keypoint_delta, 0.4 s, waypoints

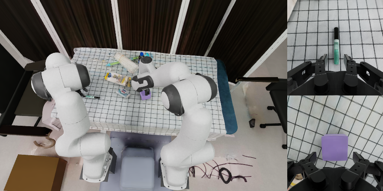R 30 1083 664, 0 100 -1, 29 -1 -96, 85. L -425 1123 652, 44 89 -6, -14 0 -99, 39. Camera 1179, 2 87 49, 100 -2 0

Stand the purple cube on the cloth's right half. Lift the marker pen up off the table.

R506542502500499500502499501 L508530497501499500499500501
